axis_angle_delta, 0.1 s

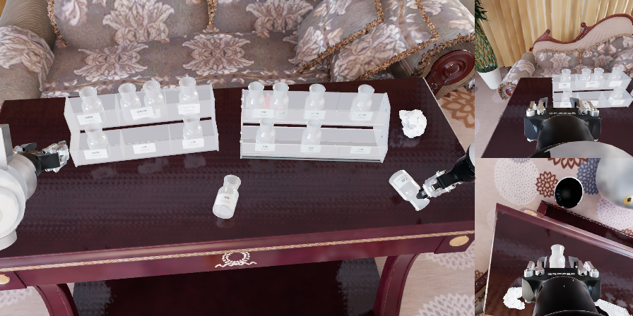R 560 -434 69, 31 14 -94, -42 91 -1, 53. L 582 320 200, 85 7 -53, 8 -100 0, 53. Camera -3 -11 838, 65 -2 -76, -2 -100 1

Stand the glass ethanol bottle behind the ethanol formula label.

right position: 0.9 0.5 -3.1; rotation: 0.70 0.69 0.19 0.3; gripper: 5.4
left rotation: -0.30 -0.10 0.95 0.1; gripper: 5.4
